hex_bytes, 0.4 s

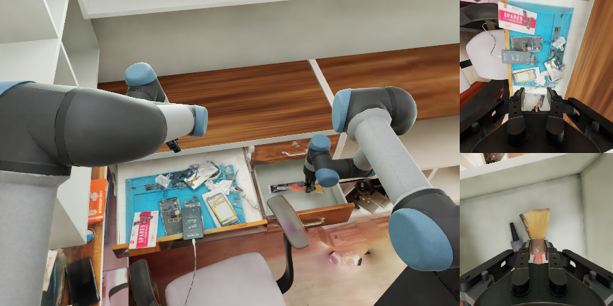R 337 1351 946, 0 100 0, -2 0 -100, 24. L -174 899 800, 20 98 6, -27 0 96, 42. Camera 1431, 0 77 64, 100 0 0

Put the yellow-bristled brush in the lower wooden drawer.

8D984F8DA8157F56D5FFF800800800800800800819
